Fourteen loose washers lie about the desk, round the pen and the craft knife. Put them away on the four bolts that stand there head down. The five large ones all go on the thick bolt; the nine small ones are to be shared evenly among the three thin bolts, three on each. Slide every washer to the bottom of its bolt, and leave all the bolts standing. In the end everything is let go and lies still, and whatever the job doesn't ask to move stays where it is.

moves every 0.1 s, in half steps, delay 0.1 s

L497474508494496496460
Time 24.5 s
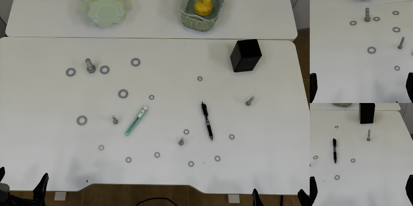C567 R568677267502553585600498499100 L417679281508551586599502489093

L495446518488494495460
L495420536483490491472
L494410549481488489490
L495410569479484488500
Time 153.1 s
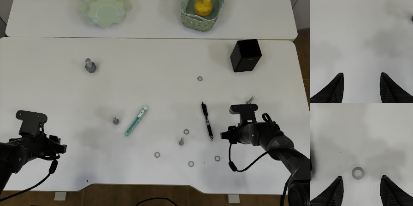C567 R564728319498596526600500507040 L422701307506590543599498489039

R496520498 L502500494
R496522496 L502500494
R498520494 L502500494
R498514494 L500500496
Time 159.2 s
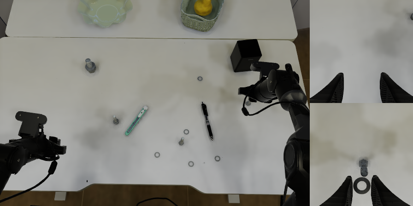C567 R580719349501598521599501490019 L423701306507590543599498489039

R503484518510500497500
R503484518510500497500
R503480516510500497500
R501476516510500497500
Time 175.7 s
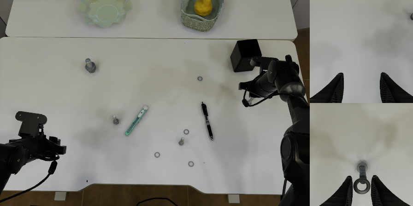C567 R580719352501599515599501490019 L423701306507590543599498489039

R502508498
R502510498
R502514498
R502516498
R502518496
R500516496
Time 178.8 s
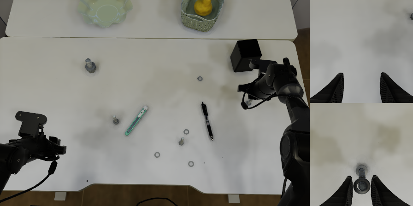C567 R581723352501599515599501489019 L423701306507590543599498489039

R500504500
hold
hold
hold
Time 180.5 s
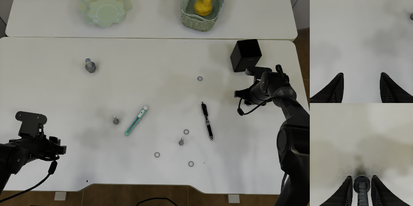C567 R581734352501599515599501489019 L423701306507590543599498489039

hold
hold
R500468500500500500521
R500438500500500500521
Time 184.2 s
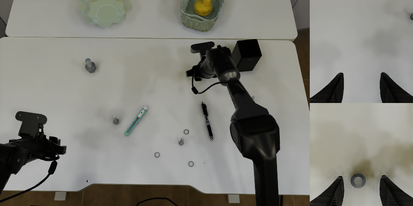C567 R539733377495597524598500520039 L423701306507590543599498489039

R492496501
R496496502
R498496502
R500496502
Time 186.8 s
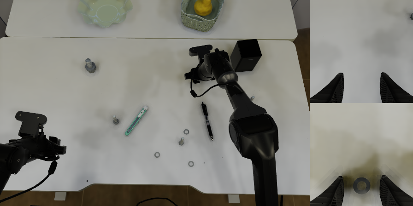C567 R538737377494597525598501520039 L423701306507590543599498489039

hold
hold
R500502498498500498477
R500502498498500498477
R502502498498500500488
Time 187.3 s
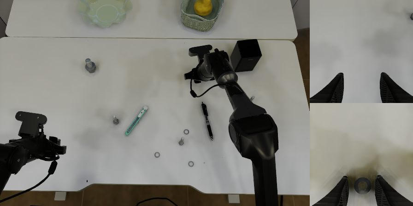C567 R538737377494597525598501521019 L423701306507590543599498489039

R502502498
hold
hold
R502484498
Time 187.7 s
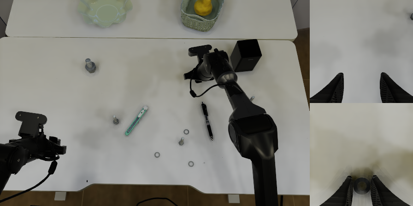C567 R538737377494597525598501521019 L423701306507590543599498489039

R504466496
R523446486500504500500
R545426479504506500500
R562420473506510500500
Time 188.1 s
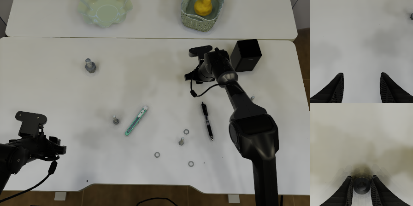C567 R540733373495598521598501520019 L423701306507590543599498489039

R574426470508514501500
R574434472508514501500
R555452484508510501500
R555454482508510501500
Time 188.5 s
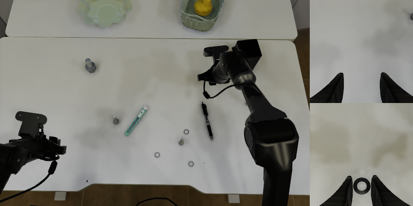C567 R551725368497598521599501512019 L423700306507590543599498489039

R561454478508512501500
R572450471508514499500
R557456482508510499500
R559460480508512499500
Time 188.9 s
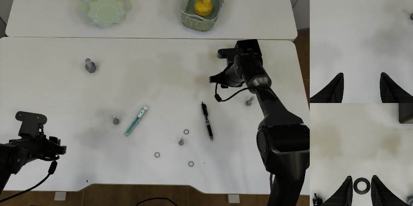C567 R560721362498598521600501506019 L423701306507590543599498489039

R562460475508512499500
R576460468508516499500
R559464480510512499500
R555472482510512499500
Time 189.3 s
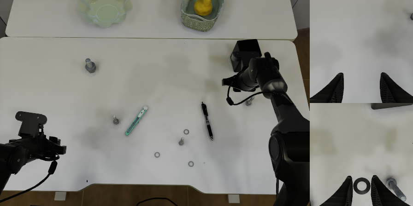C567 R570717357500598522600501498019 L423701306507590543599498489039

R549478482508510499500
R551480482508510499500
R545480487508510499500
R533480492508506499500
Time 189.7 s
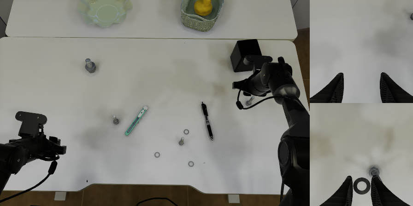C567 R576717353501598522600501492019 L423701306507590543599498489039

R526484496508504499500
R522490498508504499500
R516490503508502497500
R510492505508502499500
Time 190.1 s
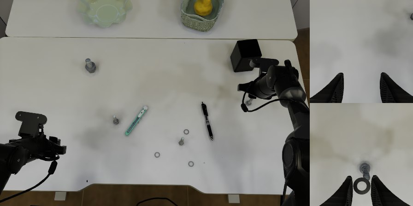C567 R579717351502598522599501490019 L423701306507590543599498489039

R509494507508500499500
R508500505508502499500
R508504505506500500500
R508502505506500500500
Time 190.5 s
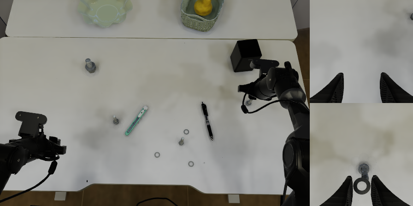C567 R579718351502597523599501490019 L423701306507590543599498489039

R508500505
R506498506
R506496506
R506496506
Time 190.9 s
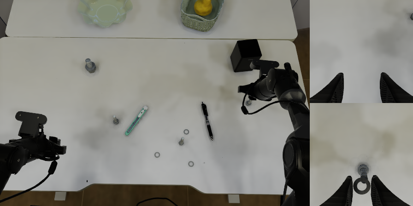C567 R580719351502597523600501490019 L423701306507590543599498489039

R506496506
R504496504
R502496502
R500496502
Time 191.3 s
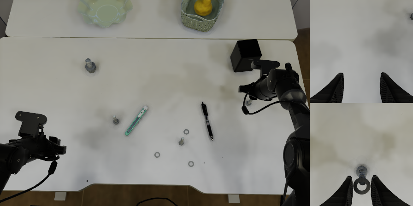C567 R580719351502597525599501490019 L423701306507590543599498489039

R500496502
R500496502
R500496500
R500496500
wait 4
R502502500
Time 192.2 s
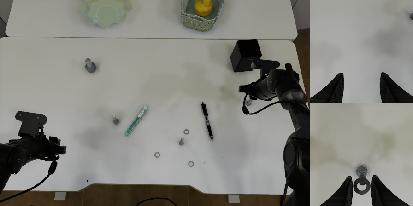C567 R580719352502597525599501490019 L423701306507590543599498489039

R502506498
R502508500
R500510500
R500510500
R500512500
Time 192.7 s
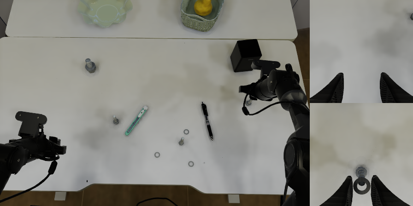C567 R581719352502597526599501490019 L423701306507590543599498489039

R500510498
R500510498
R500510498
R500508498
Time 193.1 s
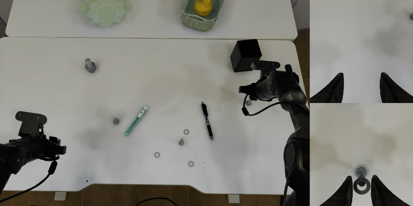C567 R581719352502597526599501490019 L423701306507590543599498489039

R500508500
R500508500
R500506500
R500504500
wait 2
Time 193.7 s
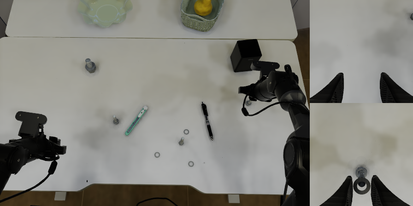C567 R581721351502597525599501490019 L423700306507590543599498489039

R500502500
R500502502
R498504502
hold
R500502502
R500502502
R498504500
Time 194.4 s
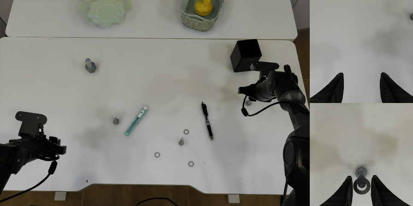C567 R581721351502597525599501490019 L423701306507590543599498489039

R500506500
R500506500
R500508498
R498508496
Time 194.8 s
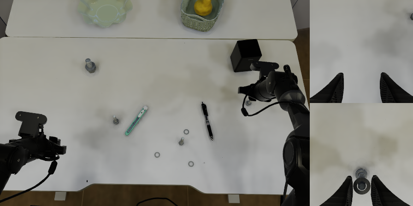C567 R581722352502597525599501490019 L423701306507590543599498489039

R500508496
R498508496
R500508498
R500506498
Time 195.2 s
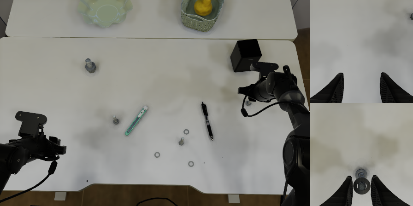C567 R581722352502597525599501490019 L423701306507590543599498489039

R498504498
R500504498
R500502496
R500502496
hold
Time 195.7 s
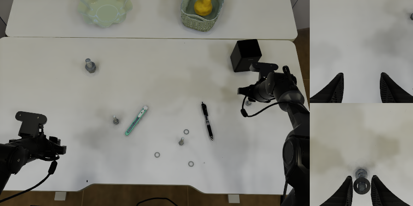C567 R581723351502597525599501490019 L423701306507590543599498489039

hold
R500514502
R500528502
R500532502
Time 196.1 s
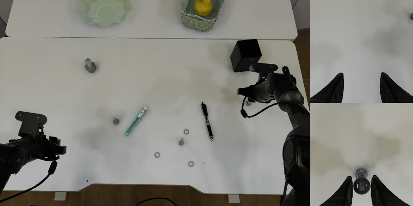C567 R581725352502597525599501490019 L423701306507590543599498489039

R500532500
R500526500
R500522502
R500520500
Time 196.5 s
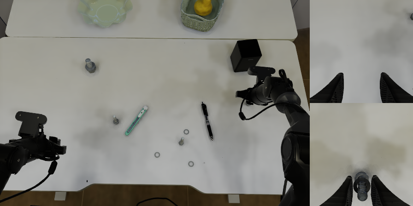C567 R581729352502597525599501490019 L423701306507590543599498489039

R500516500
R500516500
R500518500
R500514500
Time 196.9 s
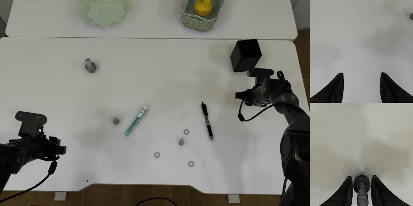C567 R581732352502597525600501490019 L423701306507590543599498489039

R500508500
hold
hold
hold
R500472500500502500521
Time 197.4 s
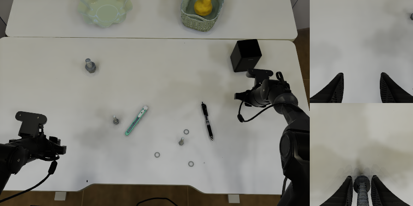C567 R581733352502597525600501490019 L423700306507590543599498489039

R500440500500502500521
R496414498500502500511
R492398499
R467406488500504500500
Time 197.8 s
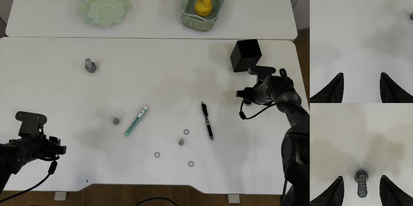C567 R580722351502597525599501489039 L423701306507590543599498489039

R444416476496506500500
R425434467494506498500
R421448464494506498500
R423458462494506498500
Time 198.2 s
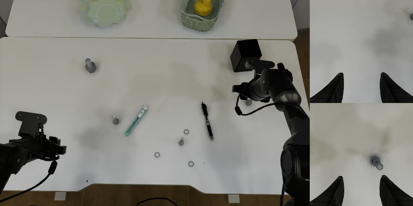C567 R570713348502597523599501486039 L423701306507590543599498489039

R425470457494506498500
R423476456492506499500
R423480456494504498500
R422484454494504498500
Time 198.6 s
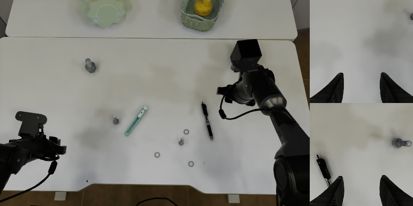C567 R557709342502598519598501483039 L423701306507590543599498489039

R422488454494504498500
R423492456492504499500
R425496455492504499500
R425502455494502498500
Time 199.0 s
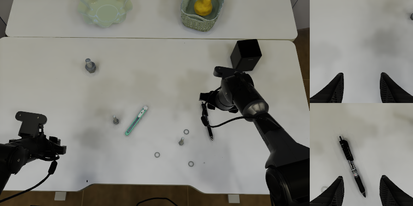C567 R544709336502599515598501481039 L423701306507590543599498489039

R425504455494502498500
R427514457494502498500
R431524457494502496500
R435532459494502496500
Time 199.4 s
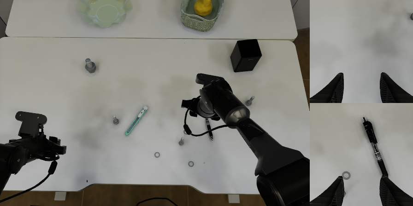C567 R530711330501599514598502480039 L423700306507590543599498489039

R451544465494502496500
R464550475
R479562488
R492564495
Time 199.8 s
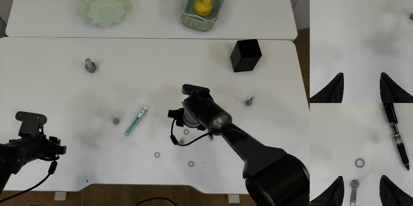C567 R523719325502599510598500479039 L423700306507590543599498489039

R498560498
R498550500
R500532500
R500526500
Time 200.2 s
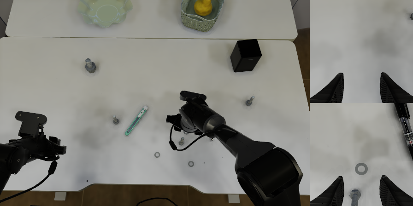C567 R523728325502599510598500478039 L423700306507590543599498489039

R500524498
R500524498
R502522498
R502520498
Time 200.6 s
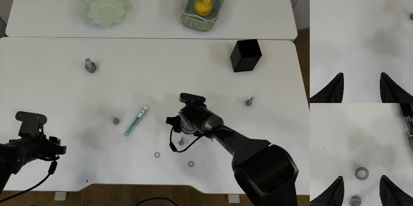C567 R523731325502599511598500478039 L423700306507590543599498489039

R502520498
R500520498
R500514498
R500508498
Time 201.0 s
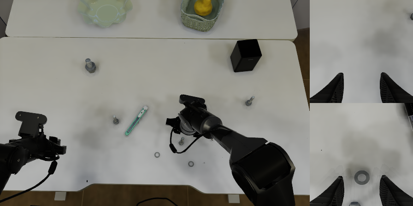C567 R523734325502599511598500478039 L423700306507590543599498489039

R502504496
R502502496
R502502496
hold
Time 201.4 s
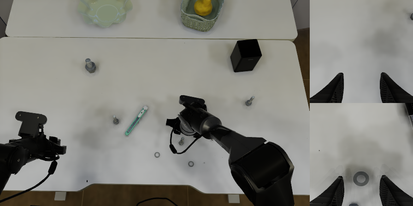C567 R523734324503599511598499479039 L423700306507590543599498489039

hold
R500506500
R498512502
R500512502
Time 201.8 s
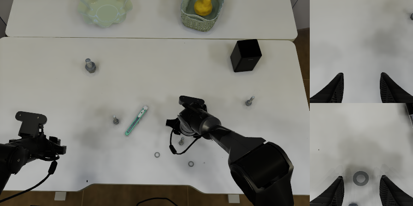C567 R524735324503599511598499479039 L423700306507590543599498489039

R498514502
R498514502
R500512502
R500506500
